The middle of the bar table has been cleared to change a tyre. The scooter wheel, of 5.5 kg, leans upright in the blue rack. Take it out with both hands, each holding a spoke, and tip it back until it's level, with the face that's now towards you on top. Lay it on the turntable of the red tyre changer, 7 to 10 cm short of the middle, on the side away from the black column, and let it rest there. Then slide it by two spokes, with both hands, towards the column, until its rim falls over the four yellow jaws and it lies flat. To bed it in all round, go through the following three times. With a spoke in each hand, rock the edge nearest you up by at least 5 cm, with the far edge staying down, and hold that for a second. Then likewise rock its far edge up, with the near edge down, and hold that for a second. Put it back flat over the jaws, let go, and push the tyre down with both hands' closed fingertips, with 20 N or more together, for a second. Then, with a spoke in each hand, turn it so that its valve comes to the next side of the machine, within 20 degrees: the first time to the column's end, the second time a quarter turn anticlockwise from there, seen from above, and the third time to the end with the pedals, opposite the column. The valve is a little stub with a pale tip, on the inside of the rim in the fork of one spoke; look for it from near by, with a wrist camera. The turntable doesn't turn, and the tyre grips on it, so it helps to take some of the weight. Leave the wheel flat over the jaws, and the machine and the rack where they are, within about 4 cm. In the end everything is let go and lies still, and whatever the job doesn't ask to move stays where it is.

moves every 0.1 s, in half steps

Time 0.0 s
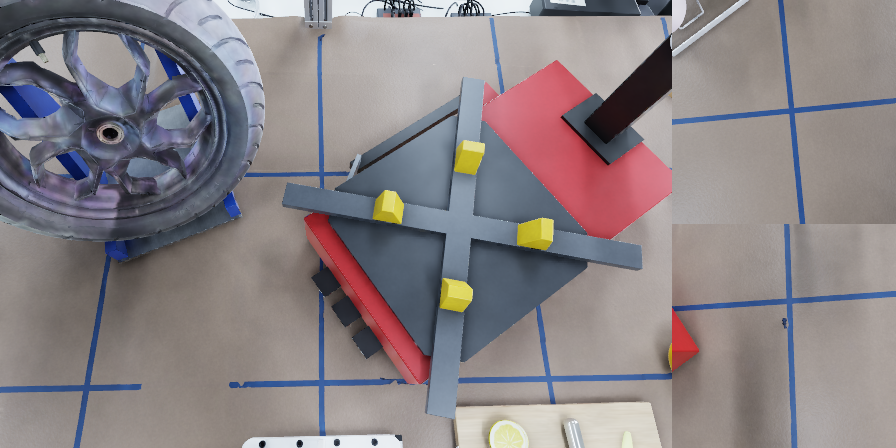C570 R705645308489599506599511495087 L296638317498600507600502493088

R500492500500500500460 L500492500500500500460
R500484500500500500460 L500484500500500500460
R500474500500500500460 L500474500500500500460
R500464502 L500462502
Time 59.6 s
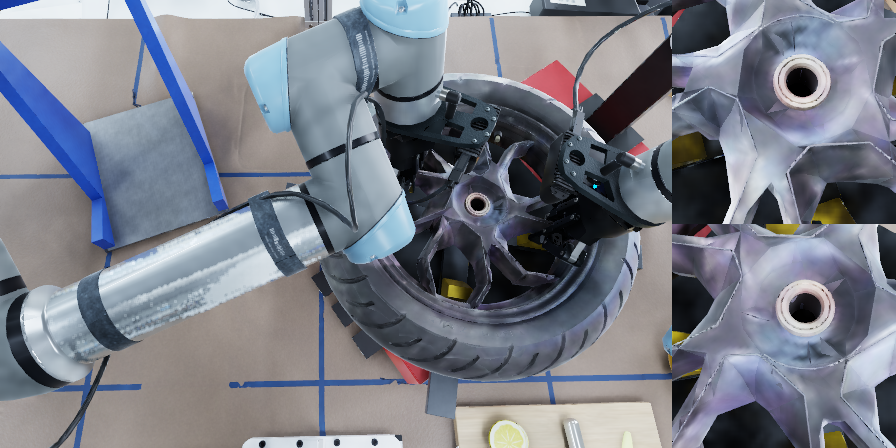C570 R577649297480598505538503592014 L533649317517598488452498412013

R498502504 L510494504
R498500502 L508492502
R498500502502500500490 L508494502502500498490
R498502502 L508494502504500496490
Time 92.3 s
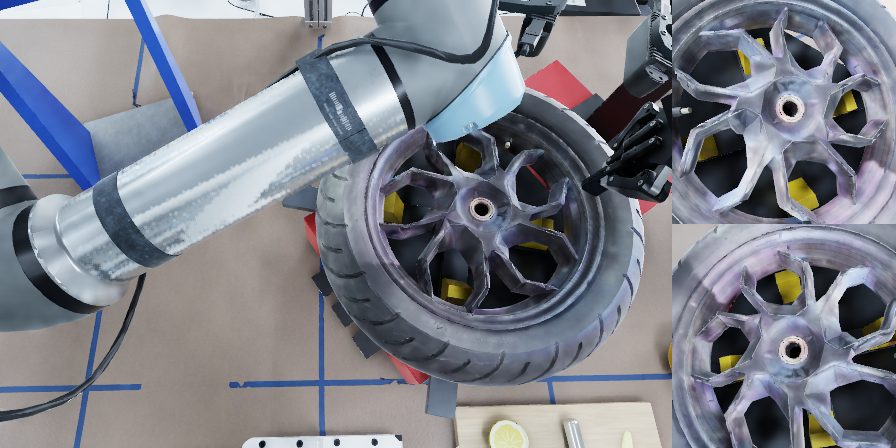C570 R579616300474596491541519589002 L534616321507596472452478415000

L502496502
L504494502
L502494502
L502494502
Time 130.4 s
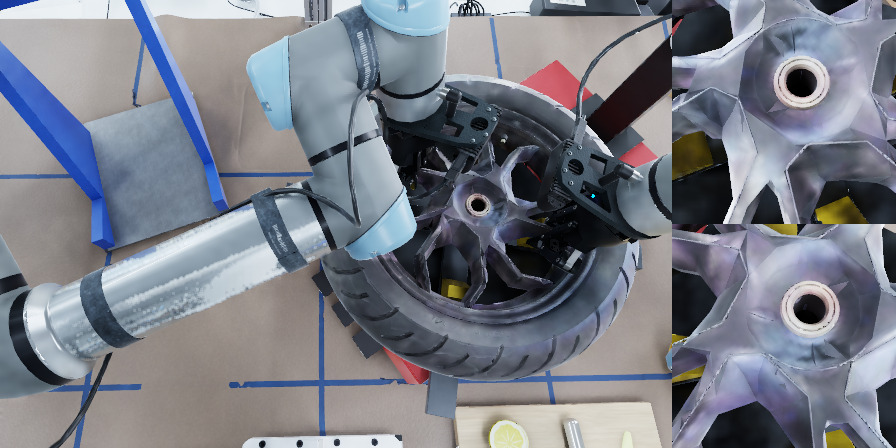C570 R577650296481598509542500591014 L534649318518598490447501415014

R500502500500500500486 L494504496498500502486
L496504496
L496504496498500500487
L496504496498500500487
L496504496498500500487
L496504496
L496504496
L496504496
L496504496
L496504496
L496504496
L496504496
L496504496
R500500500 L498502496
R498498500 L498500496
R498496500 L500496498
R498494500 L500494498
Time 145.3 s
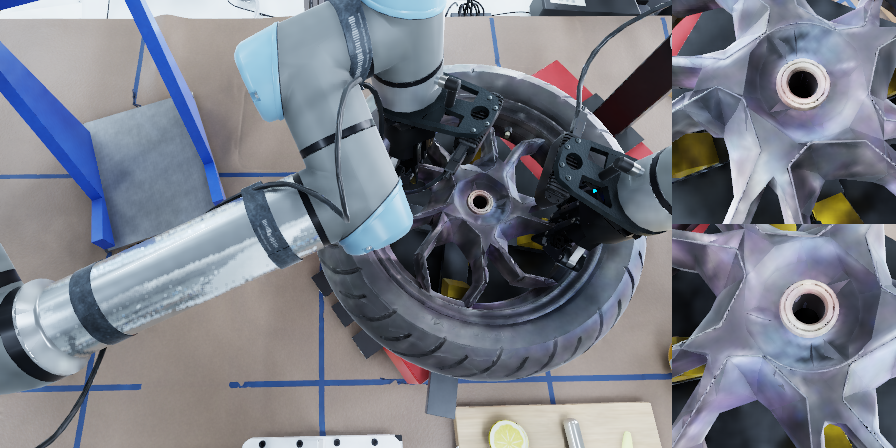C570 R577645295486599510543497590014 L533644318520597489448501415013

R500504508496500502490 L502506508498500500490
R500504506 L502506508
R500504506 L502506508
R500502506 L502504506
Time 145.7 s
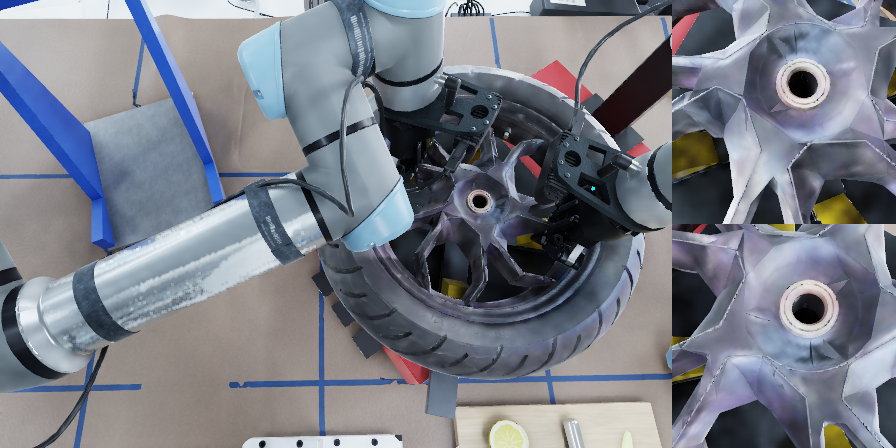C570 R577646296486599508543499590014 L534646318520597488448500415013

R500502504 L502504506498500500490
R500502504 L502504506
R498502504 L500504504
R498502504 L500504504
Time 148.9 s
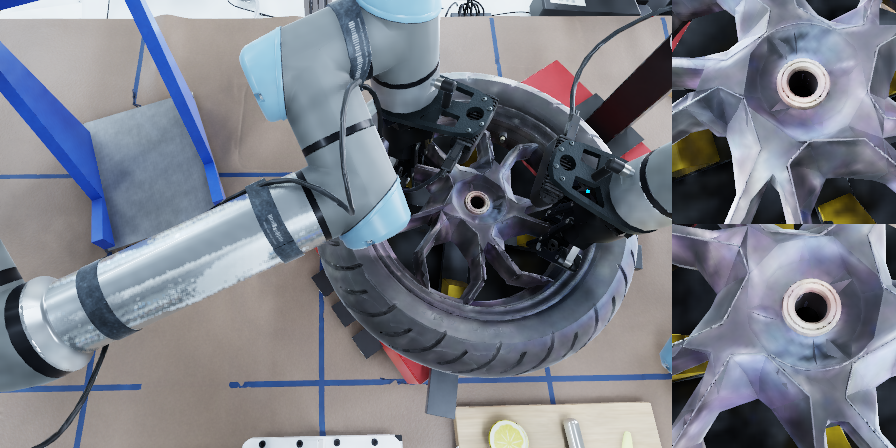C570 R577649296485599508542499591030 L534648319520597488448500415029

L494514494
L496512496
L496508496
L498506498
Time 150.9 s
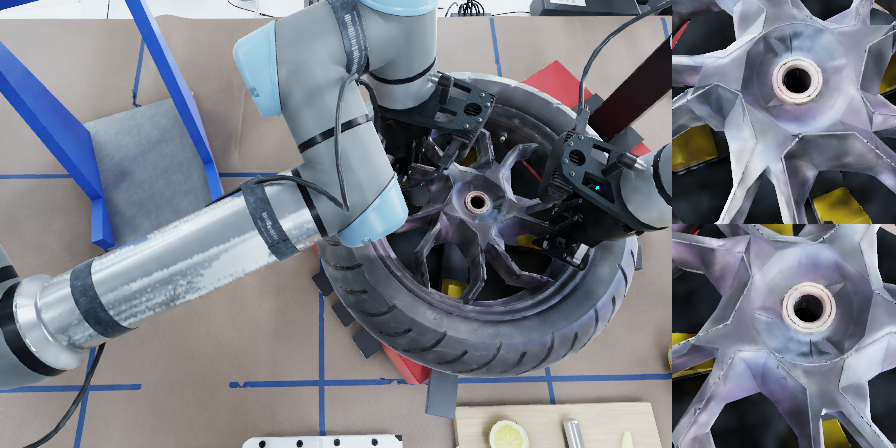C570 R578646296485599508543499590030 L532646319520597488448500415029

R506458498 L492456504
R506458498 L492456504
R506458498500498500471 L492456504500500500471
R506458498500498500471 L490456504500500500471
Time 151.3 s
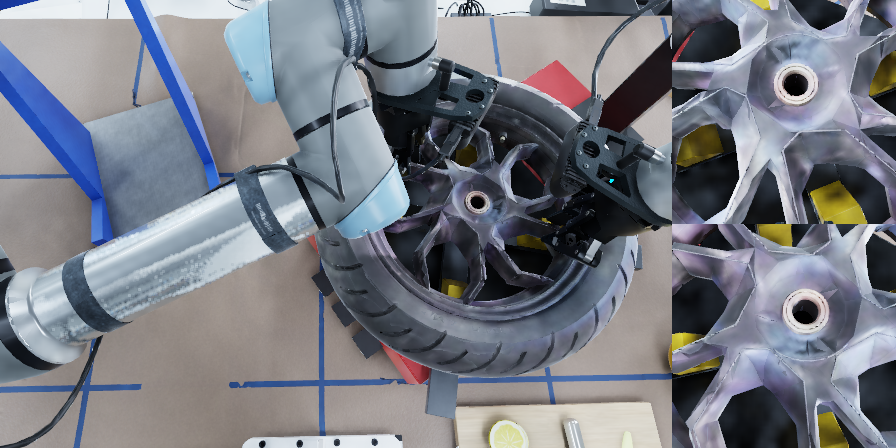C570 R579640296485599508543499591030 L531641320520597488448500415029

R508458498500498500471 L488456504500498500471
R510458498 L486456504
R516462497498496500483 L480460505502492500480
R522466497498494500500 L476464505502490502494
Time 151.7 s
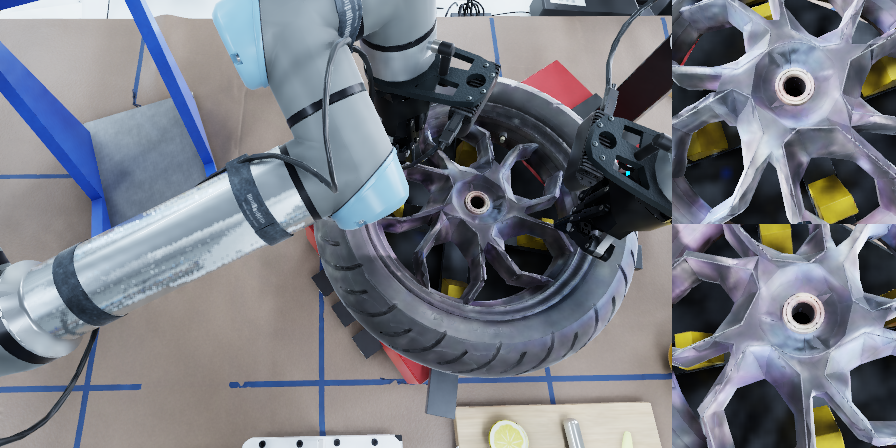C570 R580636295485599508542499591000 L530635321520597488449500414000

R528472499498490500500 L468472503502484502500
R534478501500488500500 L460482503502482504500
R538484503500486498500 L456488500502478506500
R542490502500484498500 L454494498502478506500
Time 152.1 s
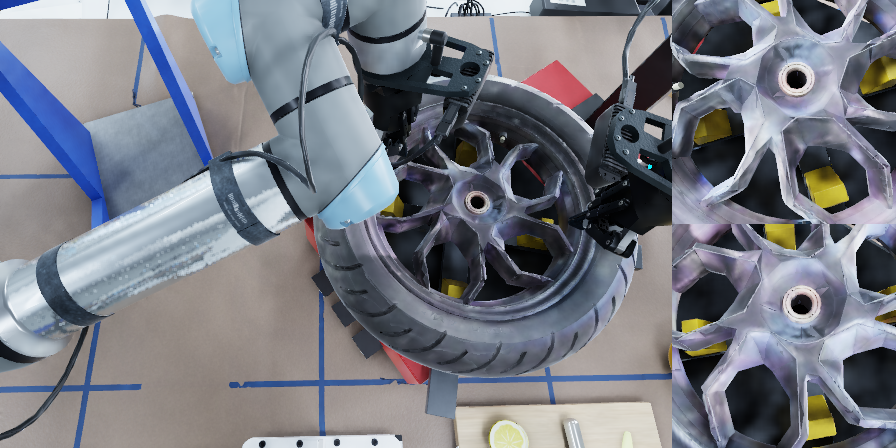C570 R584633295485599507537499593001 L526632321520598490455500411000

R542492504500484498500 L452498496502476506500
R544496506500484498500 L452500494502476506500
R542498508500484498500 L452500492502476506500
R542498508498484498500 L454502490502476506500
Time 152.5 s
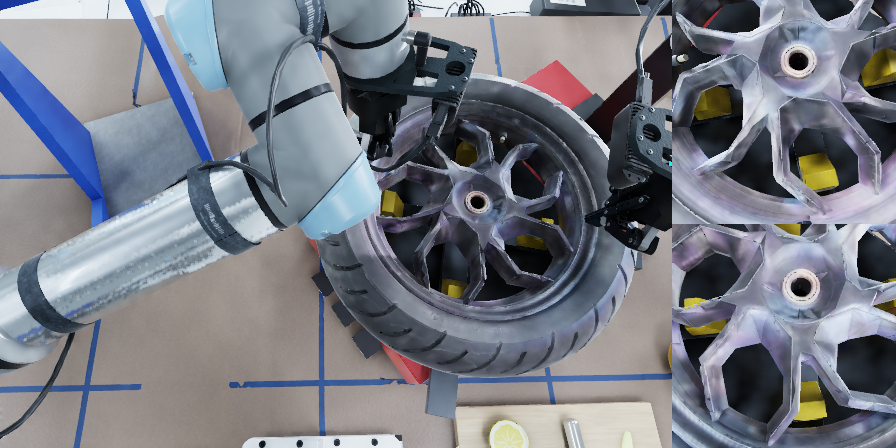C570 R589632296485599506531499595001 L521632320518598493464500407000

R542500510498484498500 L454502488502476506500
R540500513498484498500 L455502486502478506500
R532500509500488498500 L464504487500482506500
R530502509500490498500 L467504485500484506500
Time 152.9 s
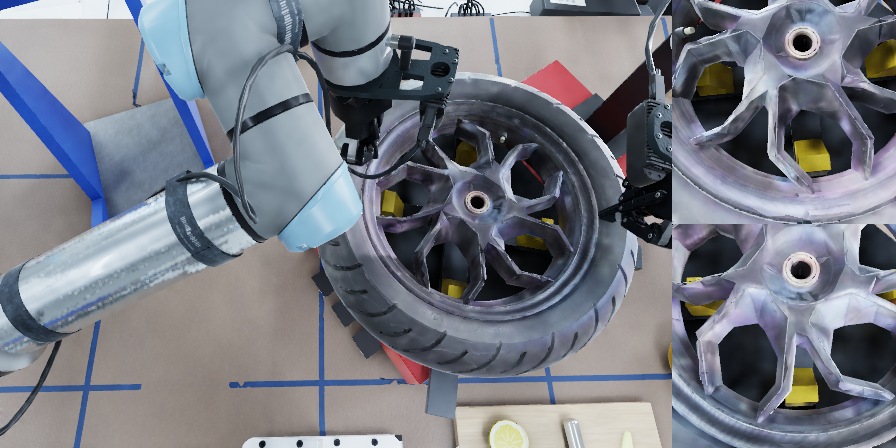C570 R593632297486599504525499597001 L516631319517599496472501404000

R528502509500490498500 L469506485500484504500
R526502509500492500500 L471506485500486504500
R526504507500492500500 L473508485500488504500
R524506507500492500500 L476510487500490504500
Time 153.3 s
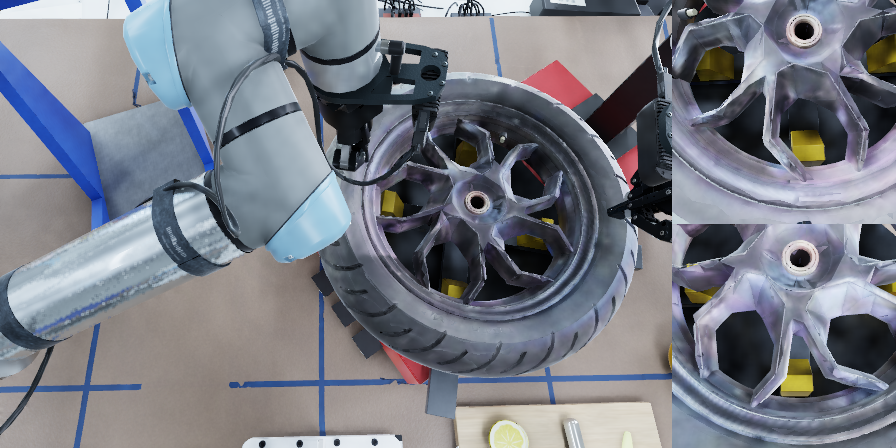C570 R596632298486599504521499598001 L513631318515599497478500402000

R520506505500494500500 L478512487500492504500
R518508503 L480514489500492502500
R514508501 L482516489500494502500
R512510500 L484516491
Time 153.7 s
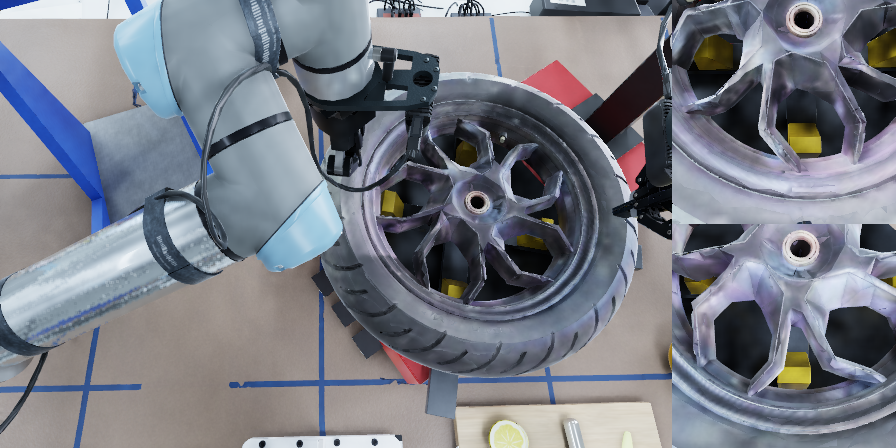C570 R599633299486599504519499598001 L511632317514599498481500402000

R510510500 L488516492
R510510498500498500500 L490516492
R508510498 L492516494
R508510498 L492516494
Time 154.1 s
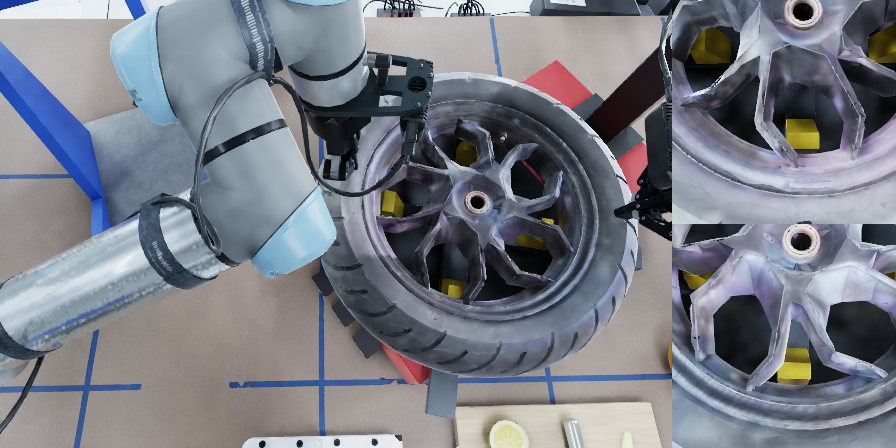C570 R600634299486599504519499598001 L509634316514599498482500402000

R506508498 L494514494
R504508498 L494512494
R504508498 L494512494
R504508498 L494512494
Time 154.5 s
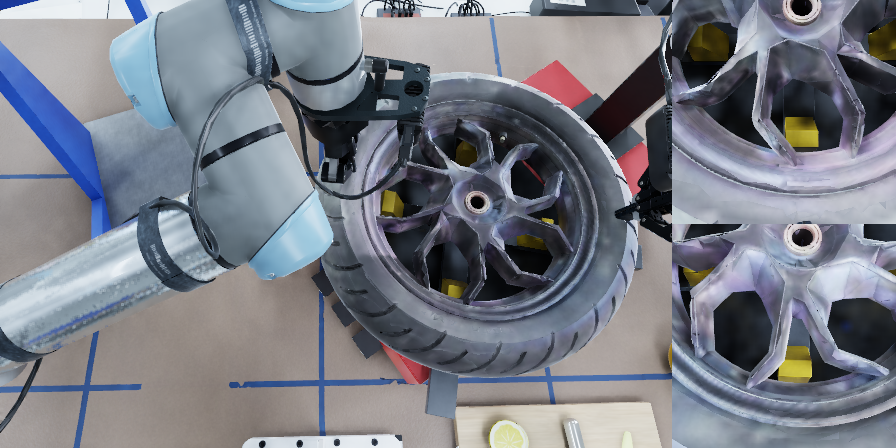C570 R600634299486599504519499598001 L509635316514599498482500402000

R504508498 L494512496
R504508498 L494512496
R504508498 L494512496
R504508498 L494512496
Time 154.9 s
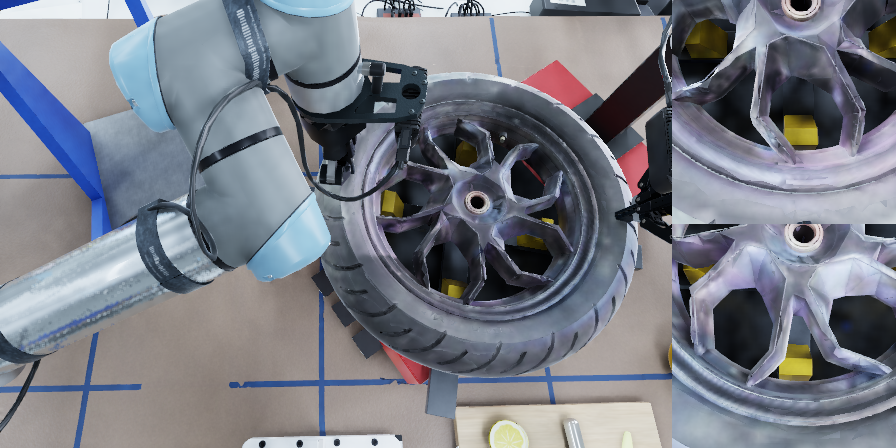C570 R601635298486599504518499598001 L508636316514599498482500402000

R504508498 L496512496
R504508498 L496512494
R504508498 L496512494
R504508498 L494512494
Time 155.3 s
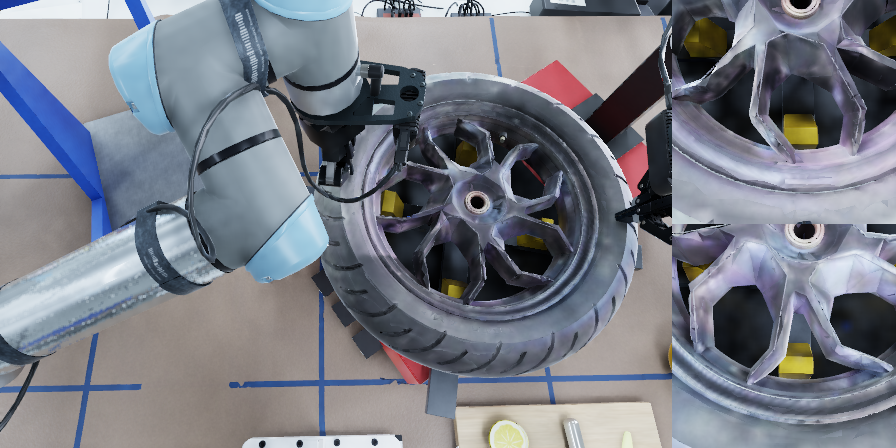C570 R601636298486599504518499598001 L508636316514599498482501402000

R504506498 L494510494
R502504498 L494510494
R502504498 L494510494
L496510496
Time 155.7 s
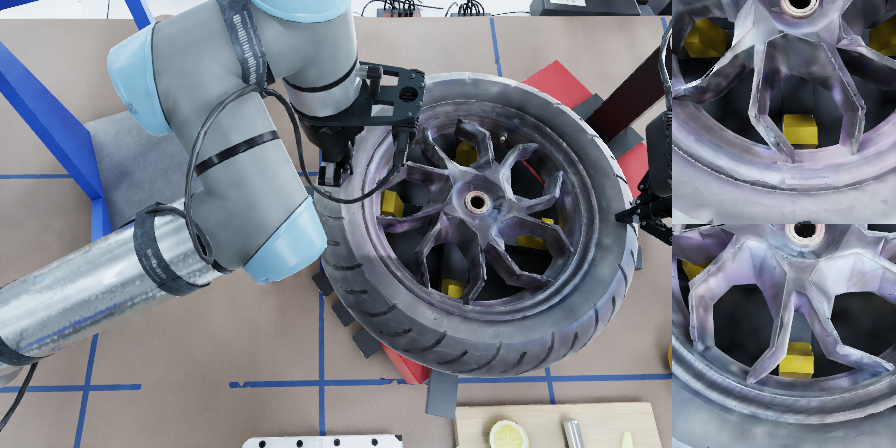C570 R601636298486599504518499598001 L508636316515599498482501402000

L496510496
L496510496
L496510496
L496510496
L496510496
L496510496
L496508496
L496508496
L496508496
R502504500 L496510496
R504506498 L494510496
R504506498 L494512494
R506508498 L494512494
R506508498 L494512494
R504506498 L494512494
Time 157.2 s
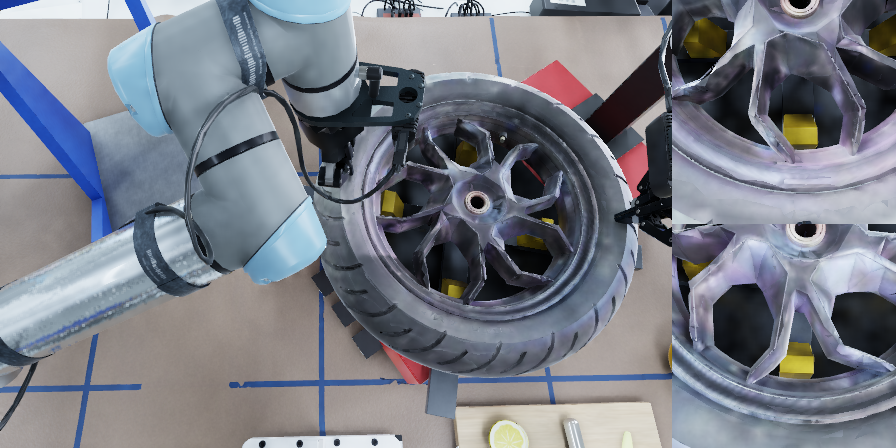C570 R601636298485599504518498598001 L508636316515599498482501402000

R504506498 L494512494
R504506498 L494512494
R506506498 L494512494
R506506498 L494512494
R506506498 L494512494
R506506498 L494512494
R504506498 L494512494
R504504498 L494510494
R504504498 L494510494
R506504498 L494510494
R506504498 L494512494
R506504498 L494512494
R506504498 L494512494
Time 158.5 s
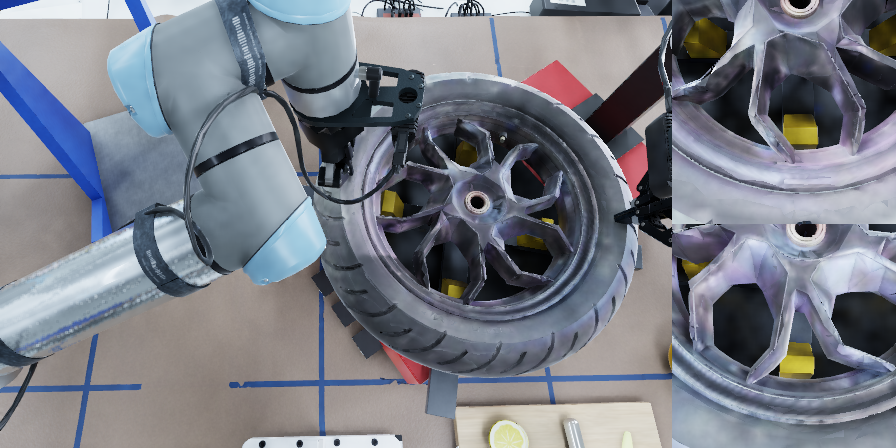C570 R601636298485599504518498598001 L508637316515599499482501402000

R506504498 L494512494
R506504498 L494512494
R504504498 L494512494
R504504498 L494512494
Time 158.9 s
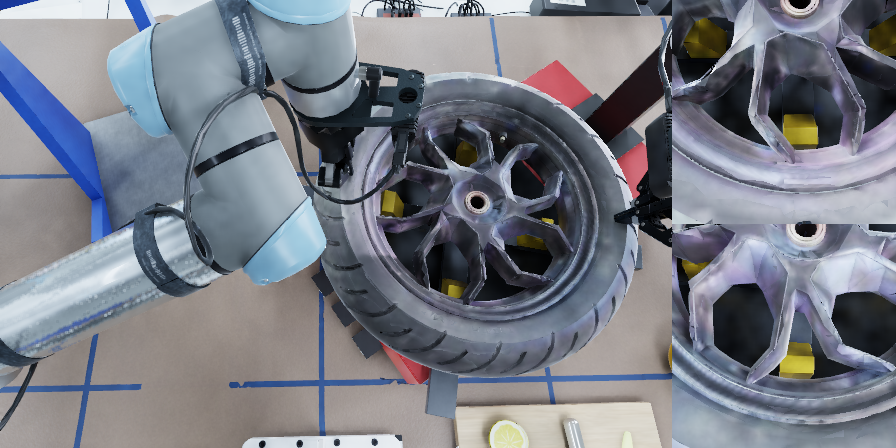C570 R601636298485599504518498598001 L508637316515599499482501402000

R506504498 L494512494
R506504498 L494512494
R504504498 L494512494
R504504498 L494512494
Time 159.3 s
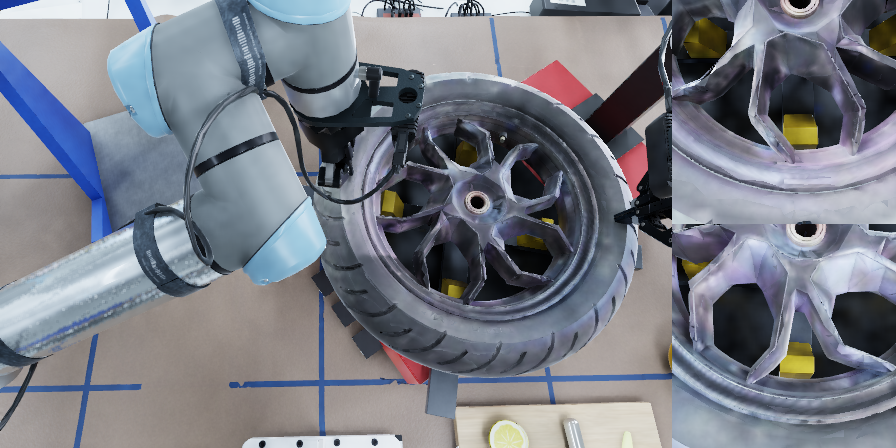C570 R601636298485599504518498598001 L508637316515599498482501402000

R500496500 L498502496
R494488502 L504492498
R490480504498500498529 L508482500498500502529
R484472507498500498529 L512472502498500502529
R476470513500498500529 L518470497498496500529
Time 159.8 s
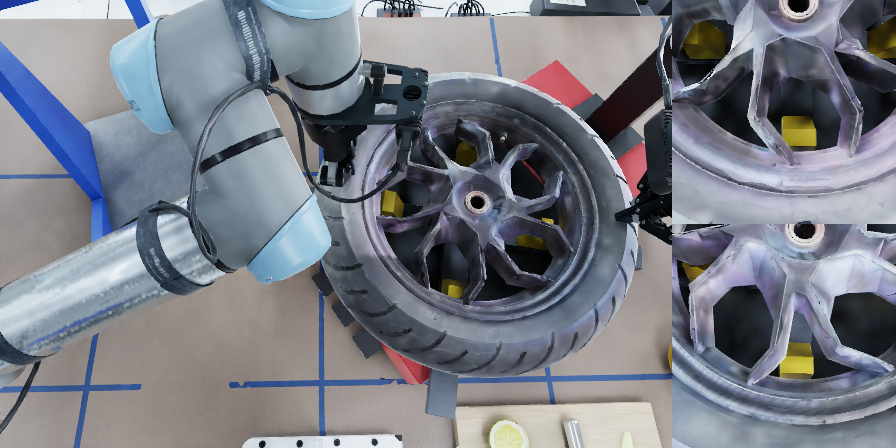C570 R601635298486599503518499598006 L509635315514599498482500402005

R473472517500494502529 L522472493500492500529
R471480521500492502517 L523482483500488498520
R469488523500490504500 L525490475500484498506
R469496523500488504500 L529496467500482496500
